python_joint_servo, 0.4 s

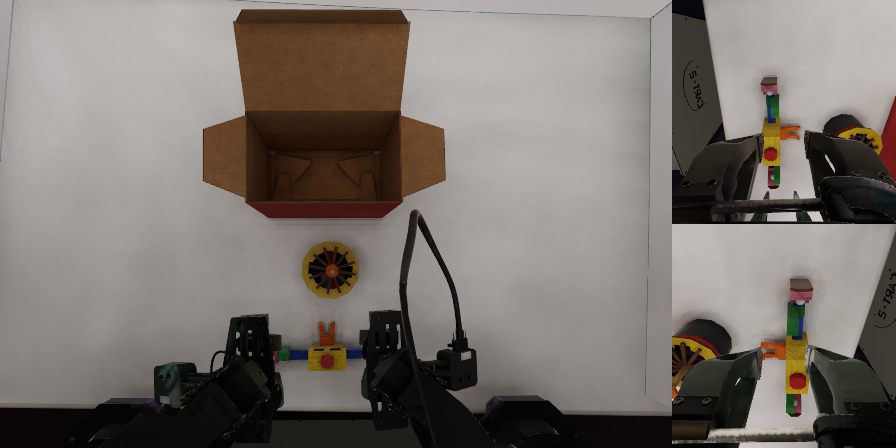R joints 51 -7 50 6 37 136, 154 -64 114, 3 18 -98, -100 -1 -3, 36. L joints -50 -13 48 -4 47 -141, 156 77 145, 3 -15 -99, 100 1 3, 39. Camera 298 -4 854, 7 -1 -100, -1 -100 1
right.servo_j([0.895, -0.114, 0.873, 0.111, 0.654, 2.371])
right.gripper.move(0.036)
left.servo_j([-0.881, -0.223, 0.836, -0.076, 0.823, -2.463])
left.gripper.move(0.039)

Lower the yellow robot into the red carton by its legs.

right.servo_j([0.894, -0.092, 0.895, 0.113, 0.656, 2.381])
right.gripper.move(0.037)
left.servo_j([-0.893, -0.139, 0.864, -0.084, 0.712, -2.472])
